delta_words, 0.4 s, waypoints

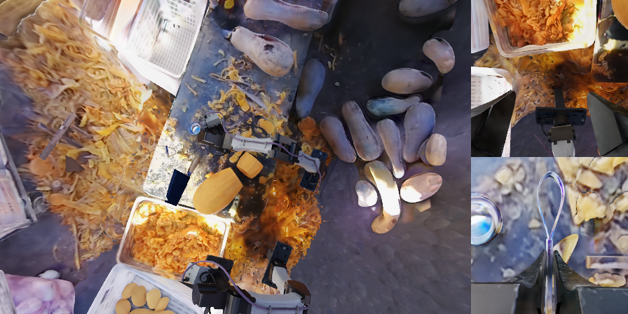R -102 1268 310, -25 63 73, 93 -5 37, 7. L -73 1009 -303, -42 89 17, 37 0 93, 87. Camera 1307, 0 99 13, 100 0 0

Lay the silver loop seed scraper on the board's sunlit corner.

R right 2 up 40 away 1 tipaway 1 tipleft 2 close 7 L right 0
